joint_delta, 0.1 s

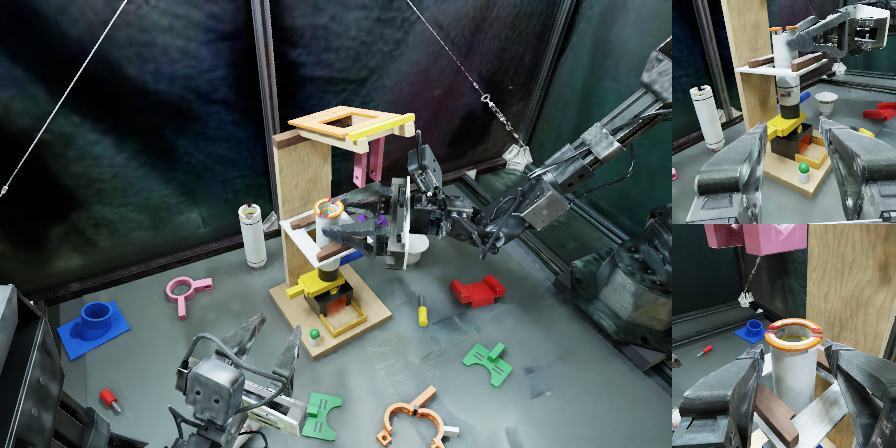R joints -22 9 44 14 -54 -8, 218 -14 203, 53 85 0, 85 -53 0, 46. L joints -10 21 60 -53 -93 9, 112 107 146, 67 -73 14, -73 -68 -2, 42. Camera -225 189 633, 67 -32 -67, -42 -91 1

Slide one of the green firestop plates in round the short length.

R508478538506481502501 L550438483480665636494
